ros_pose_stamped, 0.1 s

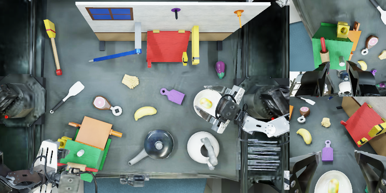R 13 -207 166, 42 68 -60, 89 -42 14, 64. L -181 229 202, -1 -27 -96, 98 -17 3, 36. Camera 1 2 868, 2 -2 -100, 1 -100 2
right_pose: {position: {x: 0.0135, y: -0.2070, z: 0.1663}, orientation: {x: -0.739, y: -0.506, z: -0.407, w: 0.181}}
right_gripper: {position: 0.0642}
left_pose: {position: {x: -0.1805, y: 0.2286, z: 0.2015}, orientation: {x: 0.760, y: 0.636, z: -0.092, w: 0.099}}
left_gripper: {position: 0.0364}

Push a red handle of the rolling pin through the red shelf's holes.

left_pose: {position: {x: -0.1940, y: 0.2409, z: 0.2096}, orientation: {x: 0.756, y: 0.639, z: -0.103, w: 0.100}}
left_gripper: {position: 0.0355}
